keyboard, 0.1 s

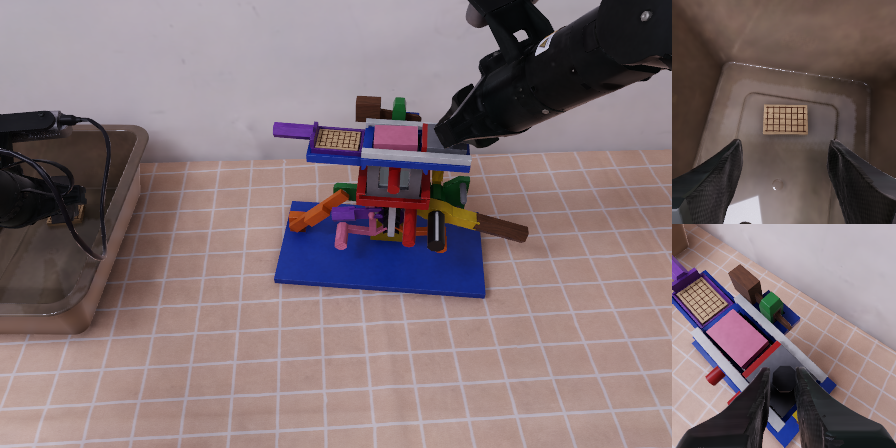R 109 334 442, -40 76 52, 79 -1 62, 15. L -375 483 488, -8 79 60, 99 0 13, 61. Camera 543, -2 73 68, 100 3 0

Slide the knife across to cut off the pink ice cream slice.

R> a4 w1 x10 L> x1
